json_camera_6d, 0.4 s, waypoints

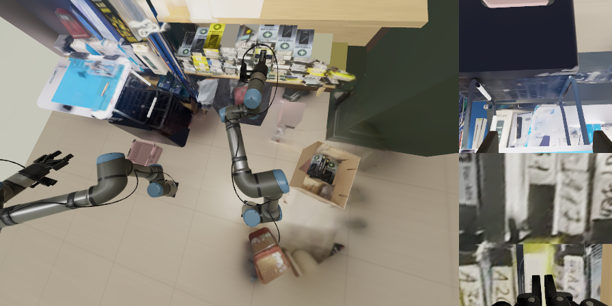R 180 -518 666, 24 -93 28, -11 -31 -94, 7. L -963 0 758, 25 -68 68, -97 -21 15, 87. Camera 1184, -13 -20 -97
{"right": {"position": [0.180, -0.518, 0.666], "rotation": [-0.965, -0.198, 0.174, -0.107, -0.311, -0.944], "gripper": 0.007}, "left": {"position": [-0.963, 0.000, 0.758], "rotation": [-0.046, 0.698, 0.715, -0.966, -0.213, 0.147], "gripper": 0.087}}

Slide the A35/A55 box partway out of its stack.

{"right": {"position": [0.180, -0.520, 0.667], "rotation": [-0.965, -0.195, 0.175, -0.108, -0.315, -0.943], "gripper": 0.006}, "left": {"position": [-0.963, 0.000, 0.758], "rotation": [-0.046, 0.698, 0.715, -0.966, -0.213, 0.147], "gripper": 0.087}}
